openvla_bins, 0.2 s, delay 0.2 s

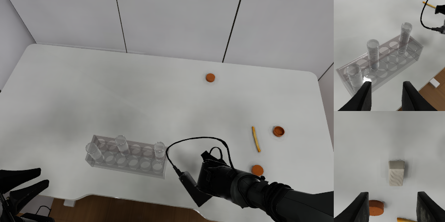R 171 192 680, 36 26 90, -55 -72 43, 41. L -254 135 471, 65 -23 72, 66 64 -39, 25. Camera 749, 0 -50 -87

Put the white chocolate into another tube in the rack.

130 133 142 128 128 128 108 128 128 128 128 128 128 67
